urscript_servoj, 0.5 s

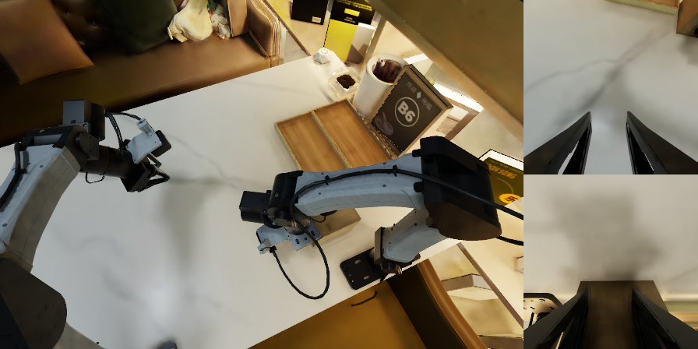R joints 54 92 54 -64 8 -36, 141 -155 39, 0 -26 -97, 100 2 -1, 54. L joints -15 108 93 -58 30 57, 379 117 146, 10 -54 -83, -97 -22 2, 44. Camera -10 19 710, 44 -19 -88, -39 -92 0
servoj([0.9502, 1.6089, 0.9412, -1.1207, 0.1452, -0.6246]) # right
rq_move(115) # right
servoj([-0.2681, 1.8861, 1.6161, -1.0143, 0.5204, 0.9902]) # left
rq_move(142) # left

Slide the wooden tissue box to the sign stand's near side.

servoj([0.7624, 1.5178, 0.8414, -1.1202, 0.2464, -0.8187]) # right
rq_move(140) # left
